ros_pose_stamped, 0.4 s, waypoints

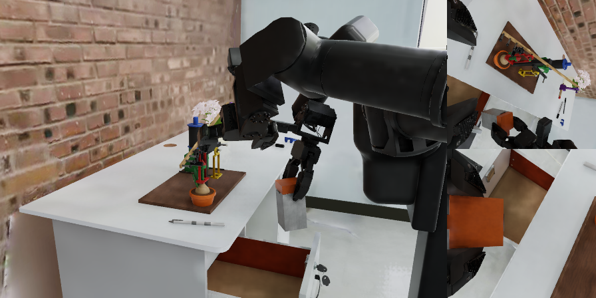R 219 -28 10, 24 23 -94, 50 -86 -8, 66. L 305 238 210, 40 -68 -61, -86 -50 1, 82. Camera 55 958 423, 34 -90 -27, -94 -35 0
right_pose: {position: {x: 0.2190, y: -0.0277, z: 0.0100}, orientation: {x: -0.954, y: -0.248, z: -0.149, w: 0.082}}
right_gripper: {position: 0.0660}
left_pose: {position: {x: 0.3052, y: 0.2382, z: 0.2098}, orientation: {x: 0.779, y: -0.446, z: 0.381, w: 0.222}}
left_gripper: {position: 0.0824}

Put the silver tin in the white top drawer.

right_pose: {position: {x: 0.2264, y: 0.0452, z: -0.0715}, orientation: {x: -0.875, y: -0.439, z: -0.163, w: 0.126}}
right_gripper: {position: 0.0255}
left_pose: {position: {x: 0.3053, y: 0.2382, z: 0.2099}, orientation: {x: 0.779, y: -0.445, z: 0.381, w: 0.222}}
left_gripper: {position: 0.0822}
